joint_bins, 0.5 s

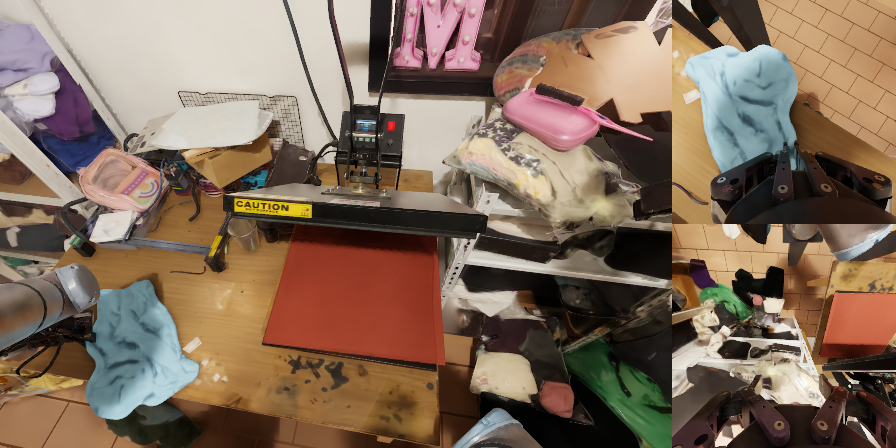R joints 44 -127 110 -94 -71 -41, 368 -368 434, 47 -1 -88, 2 100 -1, 87. L joints 126 -84 133 -137 -94 8, 254 629 43, 3 -7 -100, -49 87 -8, 9. Camera 73 1 752, 61 11 -78, 11 -99 -5

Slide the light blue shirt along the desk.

128 128 128 128 128 128 254 126 123 134 126 128 72 0
